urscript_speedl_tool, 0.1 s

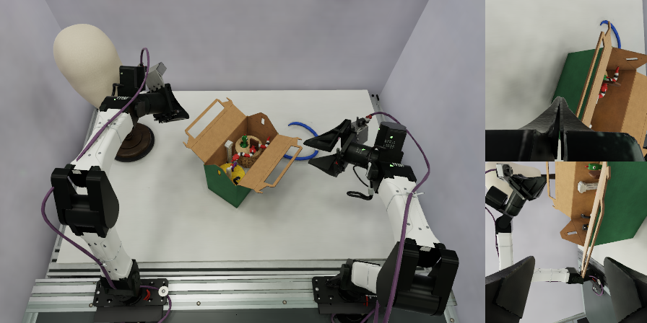R 192 699 469, -77 29 56, 28 95 -12, 80. L -171 731 626, 55 58 61, 80 -58 -17, 0. Camera 952, 1 85 53, 100 -1 0

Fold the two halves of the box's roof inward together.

speedl(in_tool([0.000, 0.026, 0.016, -0.01, 0.01, 0.02]), a=5) # right
rq_move(44) # right
speedl(in_tool([-0.013, -0.013, 0.023, 0.00, 0.00, 0.00]), a=5) # left
rq_move(255) # left
